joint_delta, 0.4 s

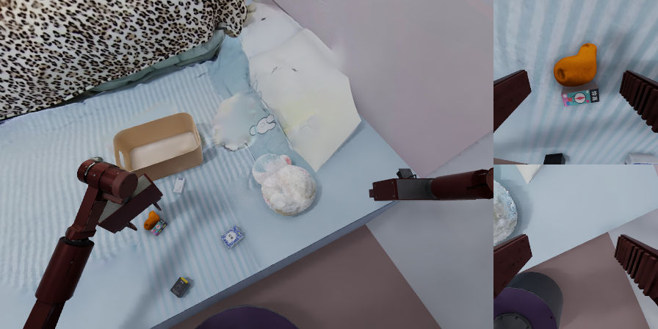R joints 150 -60 -96 -112 32 112 16, 544 -379 200, 34 0 -94, 0 -100 1, 76. L joints 36 94 -71 -90 -3 110 -66, 523 321 60, 0 -1 -100, 71 -71 0, 82. Base. Head 0 60. Camera 295 -1 784, 50 0 -87, 0 -100 0

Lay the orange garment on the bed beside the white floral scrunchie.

L515499500529505451502501 B500500500
